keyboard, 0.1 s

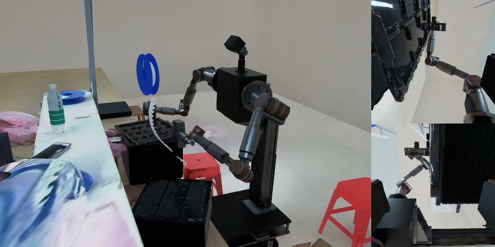R -218 757 2227, 33 4 -94, -4 100 3, 72. L -67 692 1794, -31 13 94, -4 -99 12, 72. Camera 1774, 0 34 94, 100 0 0

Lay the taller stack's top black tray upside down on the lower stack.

R> l1 L> r1 s1
